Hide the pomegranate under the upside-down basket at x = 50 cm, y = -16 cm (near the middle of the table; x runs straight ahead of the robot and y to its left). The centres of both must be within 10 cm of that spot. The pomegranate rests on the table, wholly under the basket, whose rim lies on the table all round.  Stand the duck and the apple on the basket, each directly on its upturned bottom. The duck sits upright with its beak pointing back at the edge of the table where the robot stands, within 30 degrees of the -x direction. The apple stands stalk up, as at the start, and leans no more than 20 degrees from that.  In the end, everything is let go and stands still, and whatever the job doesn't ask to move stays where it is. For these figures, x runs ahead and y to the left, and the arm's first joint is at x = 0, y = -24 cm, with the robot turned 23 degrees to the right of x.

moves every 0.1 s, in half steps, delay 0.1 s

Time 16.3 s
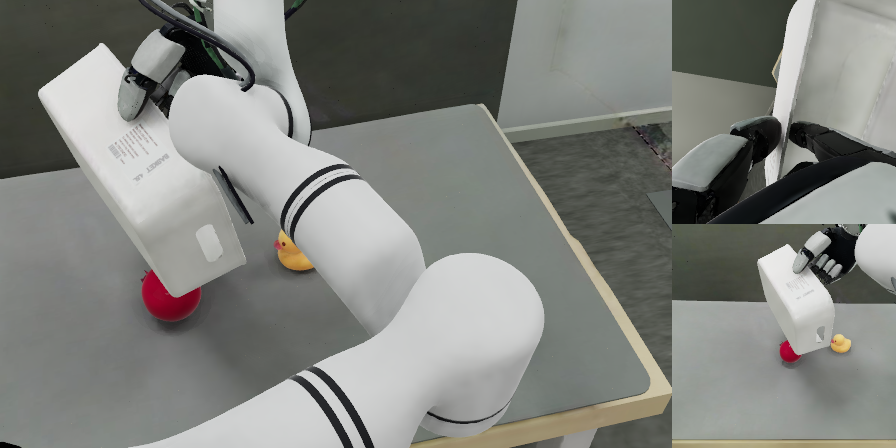C545 R442631424423543453521587545002e482601380

R490510488470512526500
R490512488472512526500
R490514490473512529500
R490516492473514529500
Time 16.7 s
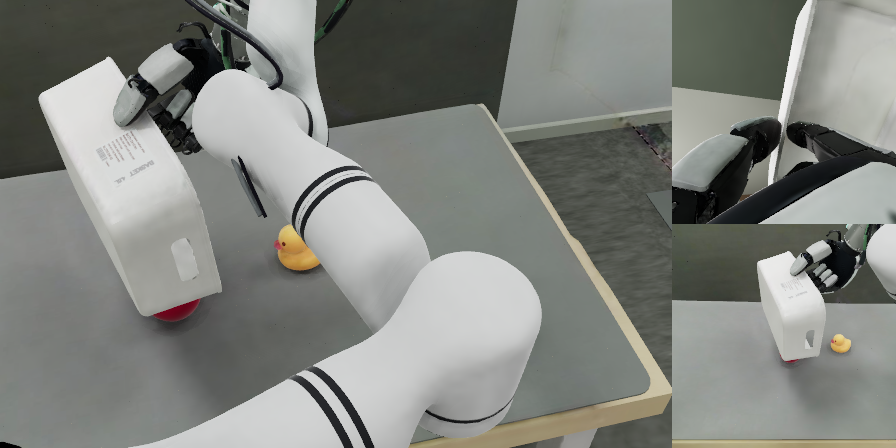C545 R440633423413519455507596526002e485605382

R490518492473514529500e500532500
R490518492475514531500e497534497
R489522493475514531500
R487526493477514532500
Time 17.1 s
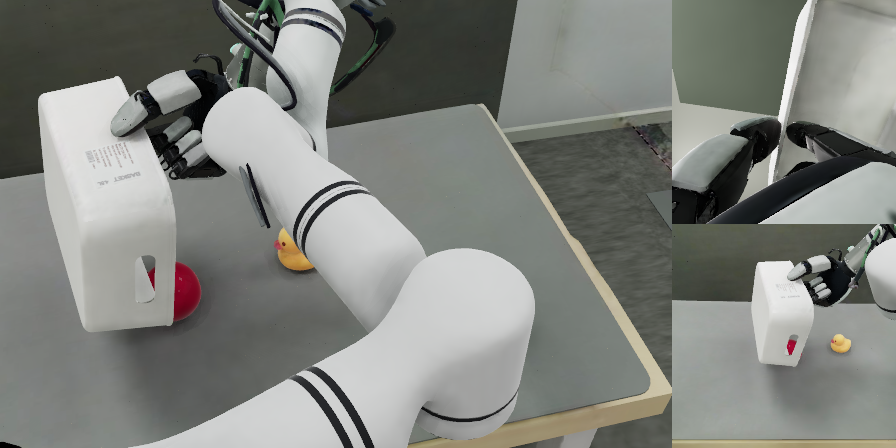C545 R438638423407493464489599509002e485613381

R487532493478514532500
R487538493480516533500
R489548495482516535500
R487554495484516535500
